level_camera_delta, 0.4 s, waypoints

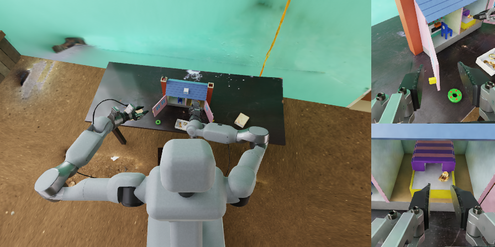R 83 1197 785, 11 50 86, 99 -1 -12, 27. L -250 1083 671, 60 50 62, 72 0 -70, 40. Camera 1274, 0 88 47, 100 -1 0

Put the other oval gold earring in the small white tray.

R504502504500504501501 L500500500500500500499
